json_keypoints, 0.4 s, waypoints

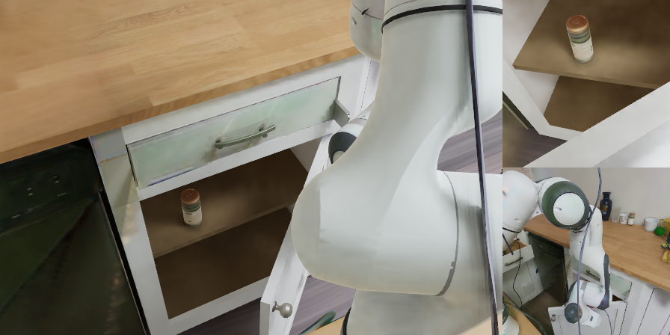R 358 -133 -290, 49 25 -84, 27 -95 -13, 0. Camera -171 270 595, 61 -30 -73, -45 -89 0
{"arm": {"points": [299.7, -163.6, -189.3, 355.3, -123.9, -288.4, 360.6, -143.0, -291.1]}}

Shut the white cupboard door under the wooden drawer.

{"arm": {"points": [342.8, -120.1, -201.6, 411.9, -77.1, -290.4, 415.4, -96.4, -294.7]}}
